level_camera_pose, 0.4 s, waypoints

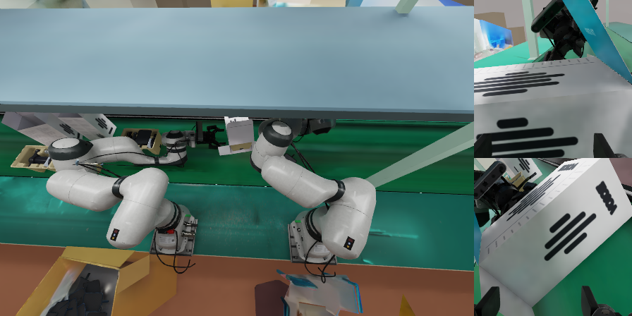R 167 842 588, -94 34 0, 21 57 79, 76. L -92 849 584, 97 18 16, 14 10 -99, 89. Camera 923, -2 89 46, 100 2 0
R542711397406534500521557579076 L477712396597518516514510401089

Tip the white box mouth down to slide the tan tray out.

R538712402404523485501559581089 L477712396597518515514510401089
